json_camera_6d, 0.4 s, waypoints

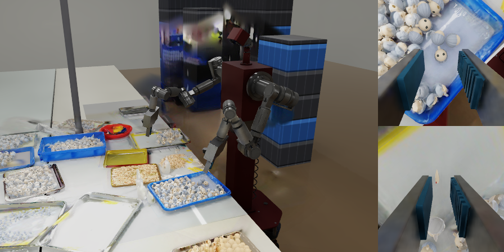R -255 48 2134, -18 86 48, 27 -43 86, 17. L 89 197 1592, -29 84 46, 43 -31 84, 33. Camera 839, 0 -94 -34
{"right": {"position": [-0.255, 0.048, 2.134], "rotation": [-0.946, -0.288, 0.152, 0.269, -0.428, 0.863], "gripper": 0.017}, "left": {"position": [0.089, 0.197, 1.592], "rotation": [-0.853, -0.445, 0.272, 0.434, -0.315, 0.844], "gripper": 0.033}}

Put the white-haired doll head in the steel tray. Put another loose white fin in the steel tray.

{"right": {"position": [-0.164, 0.089, 2.038], "rotation": [-0.990, -0.135, -0.047, 0.009, -0.386, 0.923], "gripper": 0.017}, "left": {"position": [0.099, 0.199, 1.585], "rotation": [-0.860, -0.431, 0.274, 0.426, -0.310, 0.850], "gripper": 0.033}}
